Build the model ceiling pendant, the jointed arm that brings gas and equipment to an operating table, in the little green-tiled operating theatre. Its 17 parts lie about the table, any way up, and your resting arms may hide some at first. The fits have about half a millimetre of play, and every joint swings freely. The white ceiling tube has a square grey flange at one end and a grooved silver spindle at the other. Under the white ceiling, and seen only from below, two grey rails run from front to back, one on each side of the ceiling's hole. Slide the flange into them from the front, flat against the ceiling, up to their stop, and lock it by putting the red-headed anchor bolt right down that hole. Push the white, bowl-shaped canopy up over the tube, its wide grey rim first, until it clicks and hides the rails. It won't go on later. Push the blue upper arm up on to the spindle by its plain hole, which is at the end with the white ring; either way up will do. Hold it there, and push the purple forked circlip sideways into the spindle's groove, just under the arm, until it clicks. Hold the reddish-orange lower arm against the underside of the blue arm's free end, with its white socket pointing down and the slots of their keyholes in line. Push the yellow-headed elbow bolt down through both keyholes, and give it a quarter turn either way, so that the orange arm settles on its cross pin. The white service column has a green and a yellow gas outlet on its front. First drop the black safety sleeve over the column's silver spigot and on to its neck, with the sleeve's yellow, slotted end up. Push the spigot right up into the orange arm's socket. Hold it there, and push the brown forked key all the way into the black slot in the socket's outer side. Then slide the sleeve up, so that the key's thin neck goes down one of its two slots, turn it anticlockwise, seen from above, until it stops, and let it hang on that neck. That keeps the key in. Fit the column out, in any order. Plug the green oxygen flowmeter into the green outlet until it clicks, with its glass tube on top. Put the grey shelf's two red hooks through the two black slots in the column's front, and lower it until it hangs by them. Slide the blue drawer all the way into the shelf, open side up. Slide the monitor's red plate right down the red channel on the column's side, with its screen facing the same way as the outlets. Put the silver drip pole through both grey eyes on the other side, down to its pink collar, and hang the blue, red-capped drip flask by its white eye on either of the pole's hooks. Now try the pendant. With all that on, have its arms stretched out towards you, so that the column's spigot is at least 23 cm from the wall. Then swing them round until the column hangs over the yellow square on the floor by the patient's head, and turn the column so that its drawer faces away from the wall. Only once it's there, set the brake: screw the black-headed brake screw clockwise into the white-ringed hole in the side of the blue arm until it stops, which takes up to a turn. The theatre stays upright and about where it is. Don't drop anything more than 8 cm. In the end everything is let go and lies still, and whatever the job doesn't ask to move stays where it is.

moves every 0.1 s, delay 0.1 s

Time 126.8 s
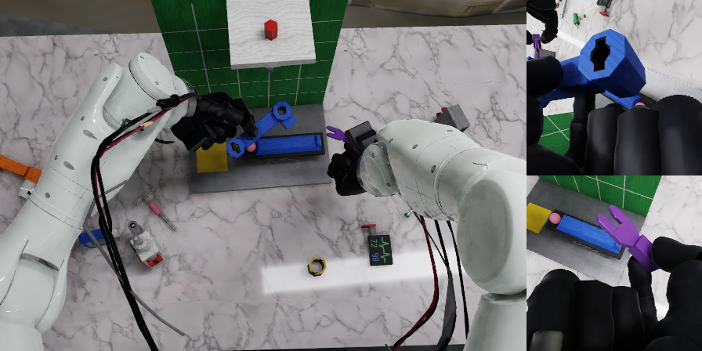C573 R541734341506538592536413533010e558616272 L495721338594513468494598521019e418685267

R493478520508493495495 L495486510489496497490
R491475522510491493495 L495486509486496496490
R491476519509493494495 L495486510489496497490
R489473520510492494495 L496483514492496497490
